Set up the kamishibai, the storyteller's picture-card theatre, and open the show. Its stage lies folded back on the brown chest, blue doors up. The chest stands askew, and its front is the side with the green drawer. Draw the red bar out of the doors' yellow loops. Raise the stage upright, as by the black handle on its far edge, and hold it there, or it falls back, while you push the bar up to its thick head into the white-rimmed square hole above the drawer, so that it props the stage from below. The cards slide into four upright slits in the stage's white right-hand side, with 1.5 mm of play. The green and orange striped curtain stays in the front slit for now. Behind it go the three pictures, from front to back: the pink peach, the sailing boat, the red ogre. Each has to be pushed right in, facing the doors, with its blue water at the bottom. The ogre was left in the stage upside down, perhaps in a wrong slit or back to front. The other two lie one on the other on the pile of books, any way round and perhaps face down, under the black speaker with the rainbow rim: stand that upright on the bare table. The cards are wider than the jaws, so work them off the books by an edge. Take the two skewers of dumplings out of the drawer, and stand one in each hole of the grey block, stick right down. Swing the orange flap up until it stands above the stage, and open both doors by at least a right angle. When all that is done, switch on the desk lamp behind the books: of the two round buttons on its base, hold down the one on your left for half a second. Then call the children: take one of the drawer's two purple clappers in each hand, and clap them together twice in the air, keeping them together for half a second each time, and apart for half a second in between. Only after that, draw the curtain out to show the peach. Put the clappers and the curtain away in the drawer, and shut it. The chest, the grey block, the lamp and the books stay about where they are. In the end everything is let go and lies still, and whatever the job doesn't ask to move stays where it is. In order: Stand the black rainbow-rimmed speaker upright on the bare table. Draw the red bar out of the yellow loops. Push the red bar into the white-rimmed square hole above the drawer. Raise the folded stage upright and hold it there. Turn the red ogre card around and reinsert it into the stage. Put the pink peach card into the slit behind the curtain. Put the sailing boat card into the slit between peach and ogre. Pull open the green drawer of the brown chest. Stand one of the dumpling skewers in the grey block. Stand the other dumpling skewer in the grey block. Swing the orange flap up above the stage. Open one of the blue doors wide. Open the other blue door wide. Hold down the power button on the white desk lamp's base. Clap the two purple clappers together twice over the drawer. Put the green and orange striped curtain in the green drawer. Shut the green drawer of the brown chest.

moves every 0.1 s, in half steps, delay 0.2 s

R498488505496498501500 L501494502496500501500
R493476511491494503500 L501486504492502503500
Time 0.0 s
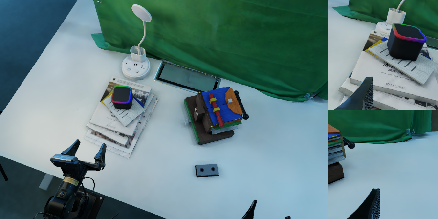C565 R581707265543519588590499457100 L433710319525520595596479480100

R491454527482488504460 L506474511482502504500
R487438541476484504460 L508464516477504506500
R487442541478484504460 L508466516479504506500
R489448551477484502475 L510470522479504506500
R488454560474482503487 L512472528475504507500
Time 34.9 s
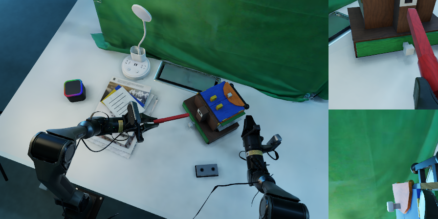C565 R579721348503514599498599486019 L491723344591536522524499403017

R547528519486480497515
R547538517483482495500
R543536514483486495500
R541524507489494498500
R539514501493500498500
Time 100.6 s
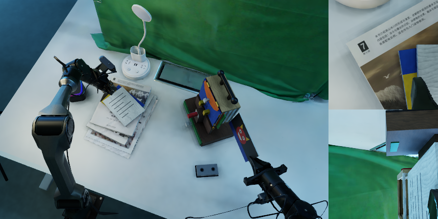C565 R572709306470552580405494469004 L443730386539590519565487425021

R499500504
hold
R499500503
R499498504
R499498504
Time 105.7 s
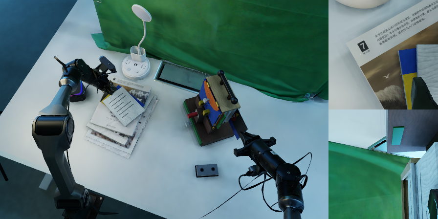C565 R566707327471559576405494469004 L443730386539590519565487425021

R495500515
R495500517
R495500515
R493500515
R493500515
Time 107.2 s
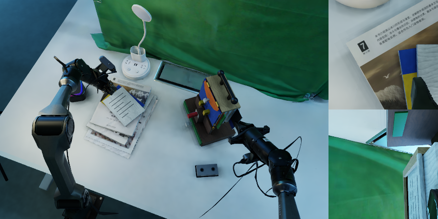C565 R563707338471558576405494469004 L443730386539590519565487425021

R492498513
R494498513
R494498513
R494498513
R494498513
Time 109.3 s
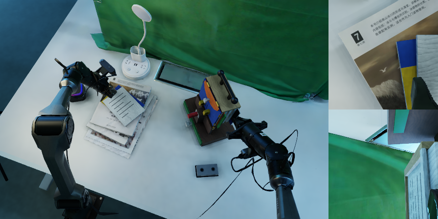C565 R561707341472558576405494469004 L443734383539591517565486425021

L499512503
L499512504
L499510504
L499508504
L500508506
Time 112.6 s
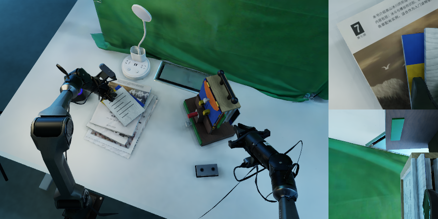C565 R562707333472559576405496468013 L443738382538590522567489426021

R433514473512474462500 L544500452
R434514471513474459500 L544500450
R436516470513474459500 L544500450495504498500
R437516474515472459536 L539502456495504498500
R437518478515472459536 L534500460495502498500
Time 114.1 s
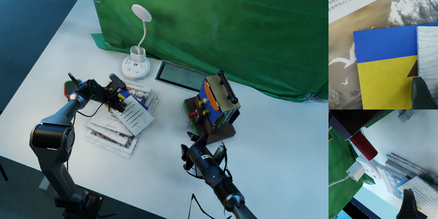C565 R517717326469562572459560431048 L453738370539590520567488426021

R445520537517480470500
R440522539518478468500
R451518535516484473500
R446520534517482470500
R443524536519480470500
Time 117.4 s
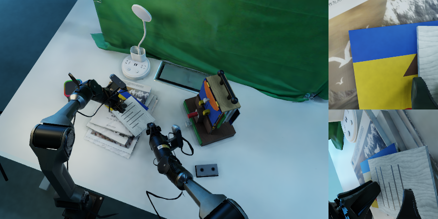C565 R484732341470556577519583447048 L454738370539590519566487426021

R489528546498494501500
R490530542
R488530536
R487526530
R489524527
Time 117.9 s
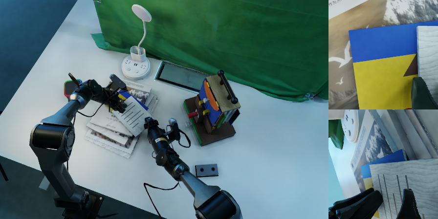C565 R481736349468555577522583449048 L454738370539590519566487426021

R495518517 L500496500
R499512509 L500492500
R501506504 L491474510503498497500
R503504501 L481452518506498494500
R504504499497502503470 L465436534510498488500
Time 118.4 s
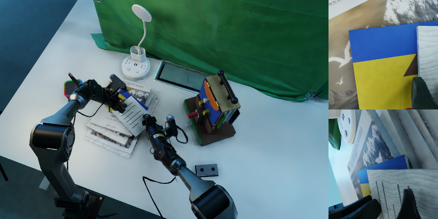C565 R479739353468555577523583449048 L454738370539590519566487426021

R504504499497502503470 L454426549517496483500
R504502499499502503483 L450426556520496480500
L467444539516498486500
R504498499505500502492 L471446536517498488500
R504492499510500503492 L468446535519498487500
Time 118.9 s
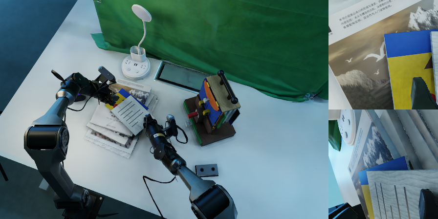C565 R480739353468555577521583449019 L446729376546585525567486427021

R504482499518500508493 L476456528516500490500
R503480497524500508495 L486468520511500494500
R501470497533500514493 L498478511507500495500
R497462497538500516494 L503482508
R494450496538498518490 L503484508
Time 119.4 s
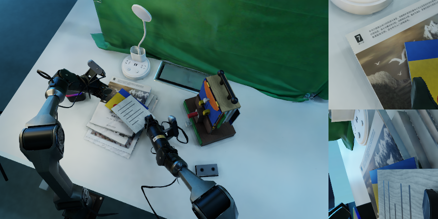C565 R480737354466546582517589457012 L440724380550581531566487426021

R495448491535498515493 L503486508
R497452486520498510500 L500488506
R498460484510498503500 L499490504
R495446487508498504500 L501492502
R494442489508498504500 L501494502
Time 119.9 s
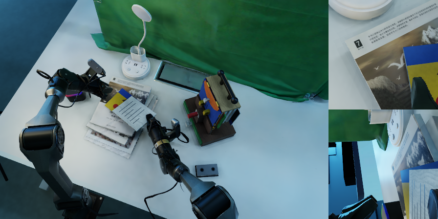C565 R482730354464527589509596475004 L441722381551580532566487426021

R495452491507498502498
R495462491
R497466491
R497466491
R497464491
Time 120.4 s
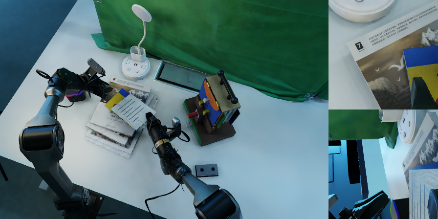C565 R482723353463524590509597477004 L441722381552579532566487426021

R497464491
R495470493
R495478493
R494482496
R494482496
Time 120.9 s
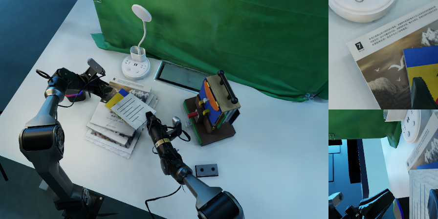C565 R482720352463524590509597477004 L441722381552579532566487426021

R494482496
R494482496
R497484497
R499488498
R500492500
R500494500
hold
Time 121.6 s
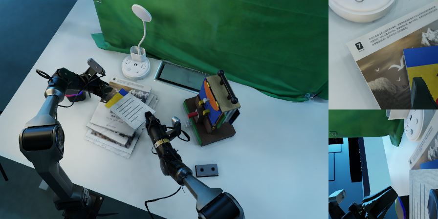C565 R481718352462524590509597478004 L441722381552579532566487426021

hold
hold
hold
hold
hold
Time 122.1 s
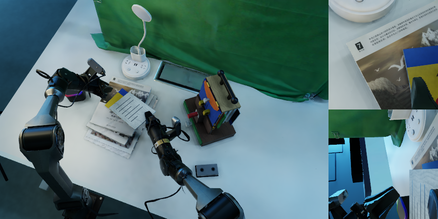C565 R481718352462523590508597479004 L441722381552579532566487426021

R502494495498502505498 L508488497497496499500
R505486492497504510498 L517476494495492498500
R509476484495510517498 L533458484489486493515
R513468476495512523498 L547446477487484492515
R513468476494514524498 L550444473487484492509
R516470475494514525498 L549442470484482491500
R518470474492514526498 L547442466484480491500
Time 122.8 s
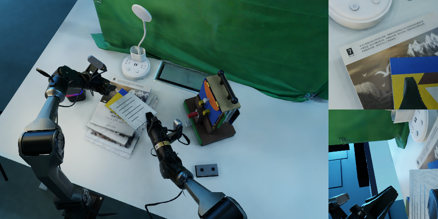C565 R483713349465521591500597477004 L446714379552578534571481432035

R521470471493514528498 L548440463481480490500
R515480482494510519498 L533462473487486494500
R514482480494510519498 L530462472487486494500
R517484477493512522498 L533456467487484494500
R521480471491514527498 L541444460484480491500
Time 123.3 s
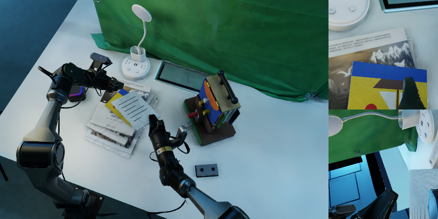C565 R486707344470520593483595475004 L455702374554578532577469445036

R527478469491516529498 L541438453483478489500
R528480466491516529498 L539440448481476490500
R528484466491516527498 L535446449481476490500
R531486463489516529498 L535452445481474488500
R536486459488518532498 L536458440480472486500
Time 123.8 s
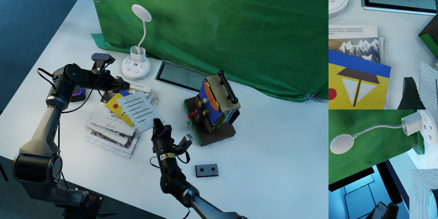C565 R491702337477520595466590473004 L463689365556577532581458460036

R529490468491514527498 L527472452483476489500
R530494466491516527498 L528488447481476488500
R534496460489518527498 L531498440477474485500
R531498463488516526498 L532502431474468482500
R526500472490512520498 L531500432475466477500
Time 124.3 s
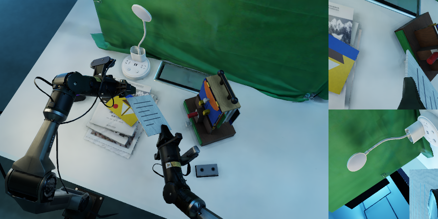C565 R498699330484522596447581473004 L470680353558575532581445480036

R514504484494506513498 L526502437475466479500
R504504494496502508498 L523502445478470480500
R499506498 L517504458484476485500
R497504499 L511506466487482488500
R496504499 L508508474488484491500
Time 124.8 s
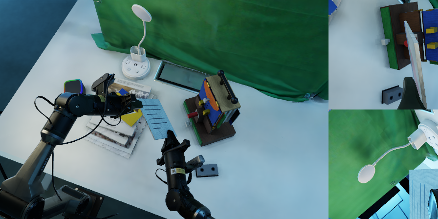C565 R502698325489524596438574474004 L476679338563571531573432508036

R496504499 L505508479491486493500
R496504501 L505508483492488495500
R496504501 L504508488494490496500
R496504499 L504508492497494497500
R496504499 L502508493497494497500
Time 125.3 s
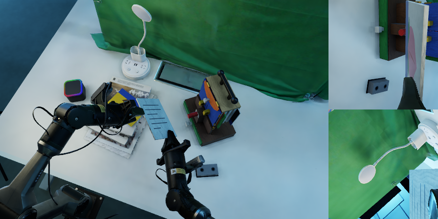C565 R502698325489524596437573474004 L477678332565569531567428521036

R498504501 L503508490497494497500
R498504501 L505508490496492495500
R497504499 L502508495497494497500
R497502499 L501508502
L501508504
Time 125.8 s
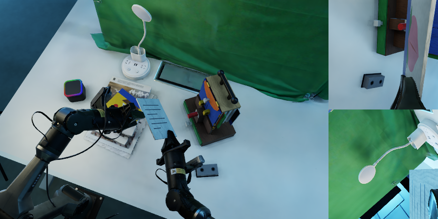C565 R502698325488525596436573474004 L478679329566568531563427526036

L501508504
L501508504
L499508504
L499506504
L499504504
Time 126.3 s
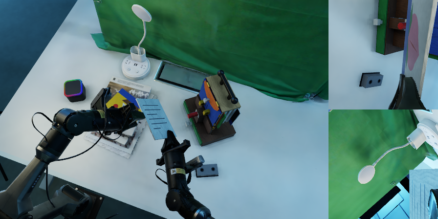C565 R502698325488525596436573474004 L478679329566568531562427528036

hold
hold
hold
hold
L508508504
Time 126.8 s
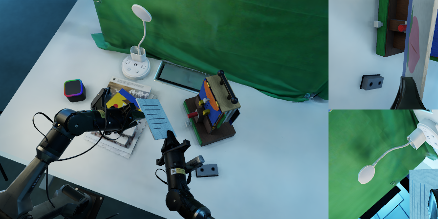C565 R502698325488525596436573474004 L478679329566568532563427527036

L515516507
L523524511
L526528514501500502500
L524526513
L519522512
L514518510
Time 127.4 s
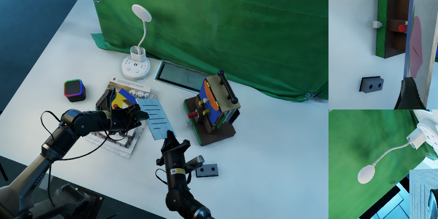C565 R502698325488525596437573474004 L481682330566568532563427526036

L512516509
L513516508
L513516508
L513516508
L509514507
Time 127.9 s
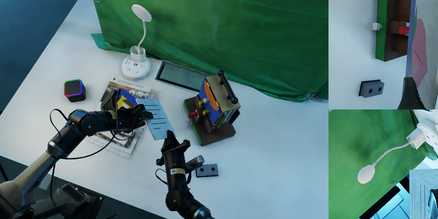C565 R502698325488525596437573474004 L484685332566568533563427526036

L506510504
L503508503
L503506501
L503506501
L501506502498500501464
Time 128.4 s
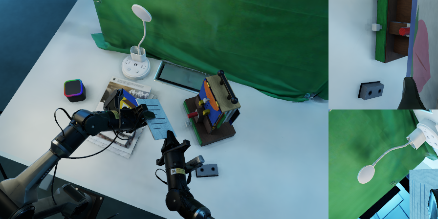C565 R502698325488525596437573474004 L485686332566568533563427526036

L501504502500500500464
L501502502500500500479
hold
hold
hold
